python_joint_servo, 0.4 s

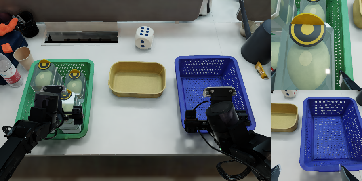R joints 35 62 67 -52 25 23, 288 -202 260, 73 0 -68, 1 -100 1, 88. L joints -11 70 53 -34 -8 -10, 336 264 151, 61 1 -79, 3 -100 1, 88. Camera -1 4 872, 51 1 -86, 2 -100 0
right.servo_j([0.607, 1.077, 1.174, -0.903, 0.436, 0.402])
right.gripper.move(0.088)
left.servo_j([-0.190, 1.215, 0.921, -0.585, -0.137, -0.168])
left.gripper.move(0.088)

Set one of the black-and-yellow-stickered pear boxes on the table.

left.servo_j([-0.184, 1.261, 0.876, -0.466, -0.149, -0.159])
left.gripper.move(0.063)
